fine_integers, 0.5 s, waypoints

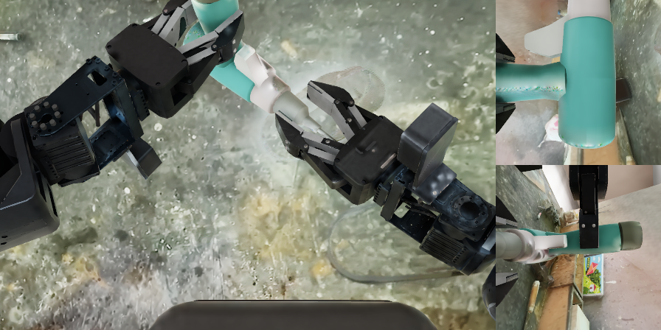R 359 -18 176, 65 74 -17, 71 -67 -22, 47. L 443 69 244, 73 -65 -21, 63 76 -17, 42. Camera 151 -1 857, 21 6 -98, 2 -100 -6
35872,-1814,17552,-18978,-6219,-14510,4671,44270,6933,24366,5029,17609,-6502,4166

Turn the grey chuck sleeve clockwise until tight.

35559,-1559,17629,-15479,-18509,-20305,4836,44268,6928,24371,5025,17605,-6509,0
